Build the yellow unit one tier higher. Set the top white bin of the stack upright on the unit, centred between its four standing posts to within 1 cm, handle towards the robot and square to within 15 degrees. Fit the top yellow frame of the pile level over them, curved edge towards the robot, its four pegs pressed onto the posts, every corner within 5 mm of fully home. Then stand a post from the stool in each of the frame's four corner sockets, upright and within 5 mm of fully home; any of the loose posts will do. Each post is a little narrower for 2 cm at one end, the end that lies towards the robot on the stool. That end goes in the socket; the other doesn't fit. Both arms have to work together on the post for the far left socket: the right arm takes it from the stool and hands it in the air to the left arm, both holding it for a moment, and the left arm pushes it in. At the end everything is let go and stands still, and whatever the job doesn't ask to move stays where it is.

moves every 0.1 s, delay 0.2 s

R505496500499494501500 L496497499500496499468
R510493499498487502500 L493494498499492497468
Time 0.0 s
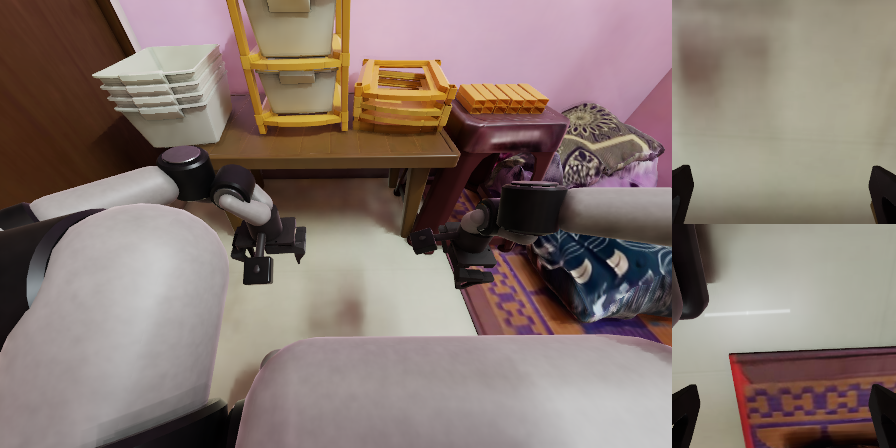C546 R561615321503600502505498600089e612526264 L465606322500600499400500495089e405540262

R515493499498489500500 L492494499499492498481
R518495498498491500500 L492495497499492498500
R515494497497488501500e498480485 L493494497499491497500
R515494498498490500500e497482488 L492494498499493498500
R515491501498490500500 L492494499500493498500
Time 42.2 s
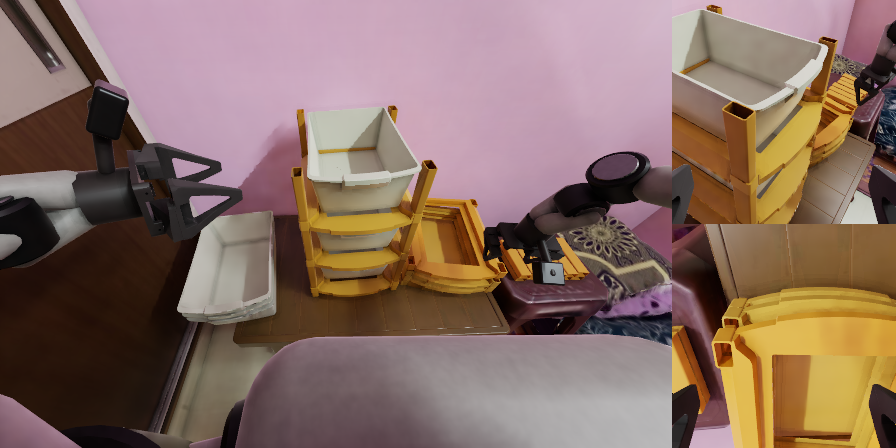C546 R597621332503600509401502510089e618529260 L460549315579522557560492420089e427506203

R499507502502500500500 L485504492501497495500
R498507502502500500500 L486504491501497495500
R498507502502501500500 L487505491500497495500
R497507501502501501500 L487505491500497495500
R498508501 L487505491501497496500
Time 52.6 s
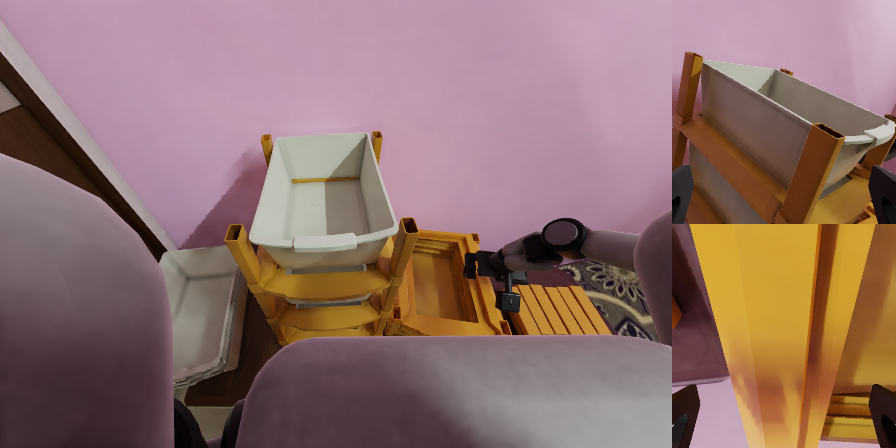C546 R600647339505596526401501515089e620544264 L434560296566486574568471433089e430500211

R502506500
R502506500
R501504501
R501504501
R501505501
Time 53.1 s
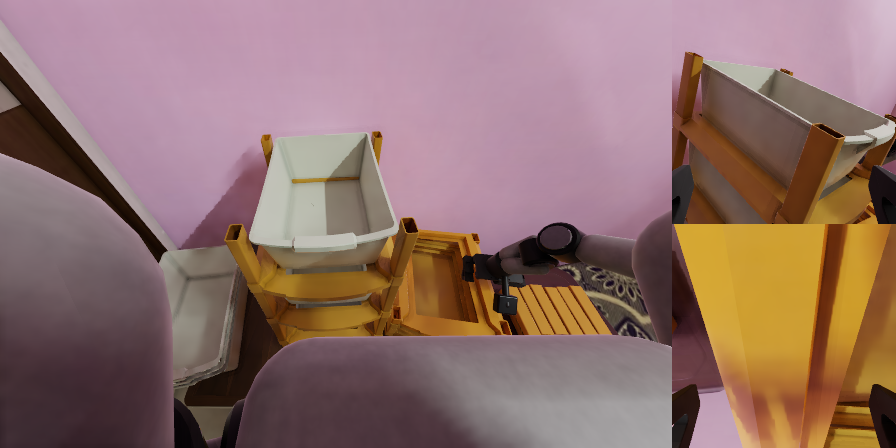C546 R600650339506597526401502515089e620546265 L434560296566486574568471433089e430500211

R501505500
R500505501
R500505501
R500505501
R500505501
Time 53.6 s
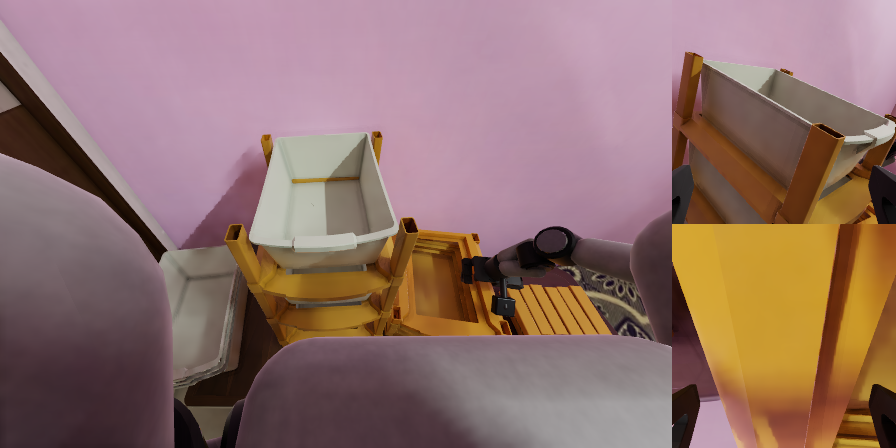C546 R601652339506596526401502515089e620548265 L434560296566486574568471433089e430500211

R501505501
R500502501500500500463
R500500500500500500463
R500499501500500500477
R500499501500500500489
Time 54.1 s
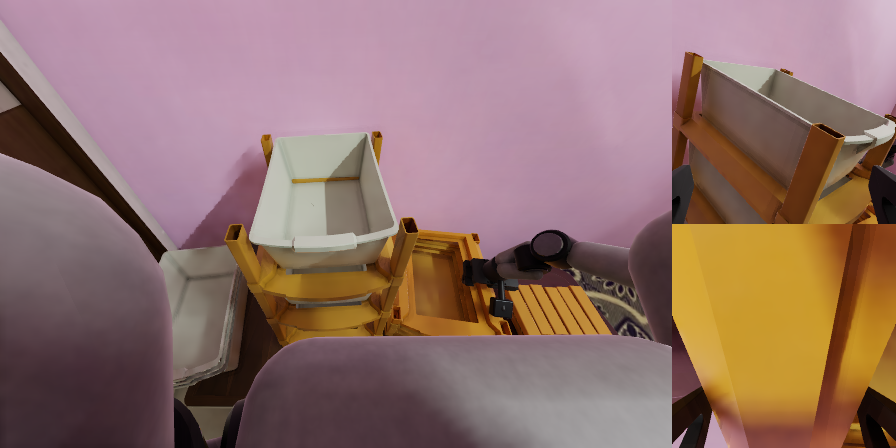C546 R600654339506596526401502515069e619549265 L434560296566486574568471433089e430500211

R500499501500500500489
R501499501500500500489
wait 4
R502476500
R504453501
R509438504
R515438505502501498490
R510442501501499498490
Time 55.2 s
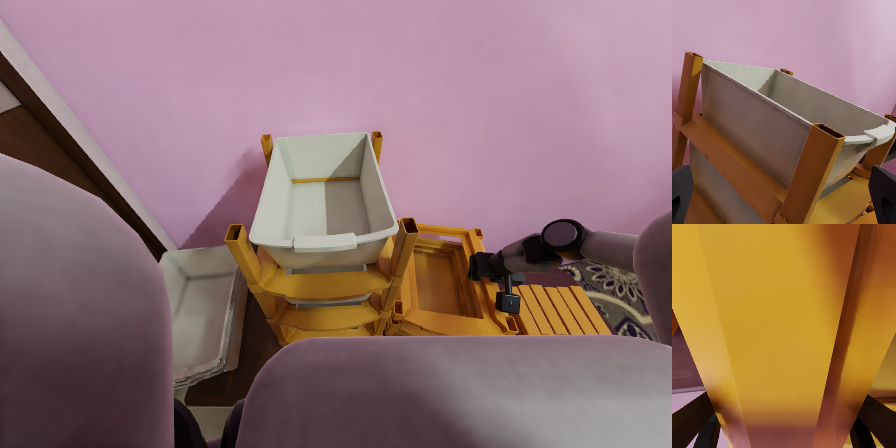C546 R601641340505597526401501515063e621540263 L434560296566486574568471433089e430500211

R505442502500497499490
R499441504500496500490
R497439507501496500490
R496439507501496500490
R496441506501496499490
